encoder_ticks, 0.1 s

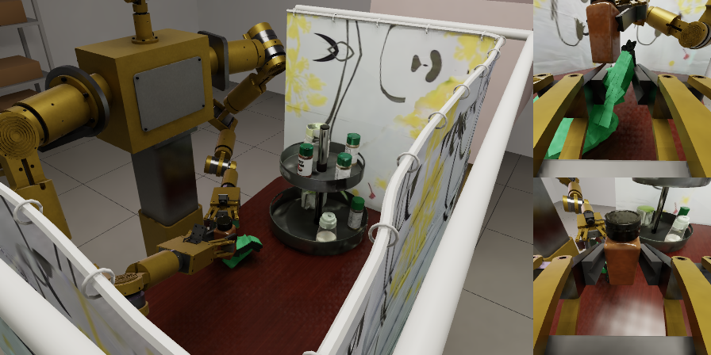R joints -71 76 119 -94 80 129 -74, 330 -140 168, -26 87 -42, 96 29 0, 41. L joints -47 -110 138 -98 30 -10 14, 262 -91 99, 59 -81 1, -81 -59 -1, 26. Camera 888 -693 803, -52 68 -52, 79 61 0
1245,2915,3403,975,2955,3514,1209,41,1514,796,3618,932,2393,1935,2209,26

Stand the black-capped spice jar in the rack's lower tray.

1245,2915,3403,975,2955,3514,1209,0,1521,779,3580,962,2485,1939,2130,0
